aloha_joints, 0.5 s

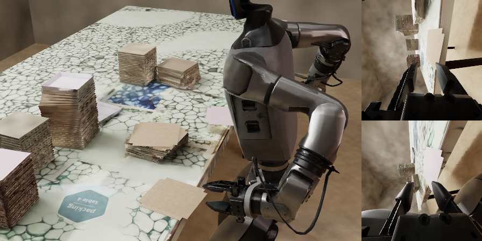R joints 68 -35 -9 -3 97 24 70, 16 -226 46, 93 30 -21, -20 -7 -98, 36. L joints 64 19 25 -4 86 -39 60, 22 244 44, 96 -18 -22, -21 5 -98, 37. Camera -174 975 620, 30 -83 -47, -94 -33 0
[1.122, 0.332, 0.440, -0.072, 1.508, -0.689, 1.046, 0.46, 1.192, -0.619, -0.156, -0.056, 1.693, 0.426, 1.220, 0.44]

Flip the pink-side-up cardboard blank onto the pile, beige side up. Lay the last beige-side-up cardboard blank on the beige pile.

[0.862, 0.328, 0.347, 0.226, 1.643, -0.607, 1.239, 0.47, 0.894, -0.542, -0.048, 0.263, 1.579, 0.398, 1.394, 0.46]
